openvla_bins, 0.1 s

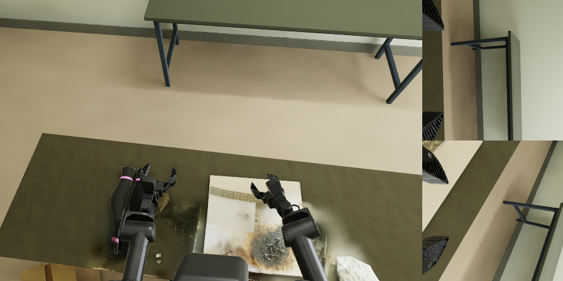R 227 184 1334, -29 -41 87, 89 -46 8, 74. L -226 114 1345, 14 -70 70, 99 14 -6, 105. Camera 1374, 1 -50 -87

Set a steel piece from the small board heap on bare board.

128 133 125 122 131 116 133 128 128 128 128 128 128 255
